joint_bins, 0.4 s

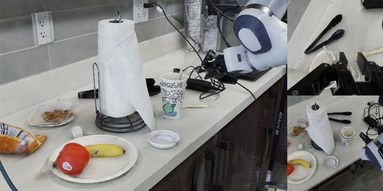R joints -25 -11 -32 -147 129 155 83, 335 -445 152, 75 -48 -45, -63 -33 -70, 28. Camera 113 639 499, 35 -87 -36, -93 -37 0

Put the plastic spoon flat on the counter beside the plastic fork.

129 123 142 132 115 134 64 80
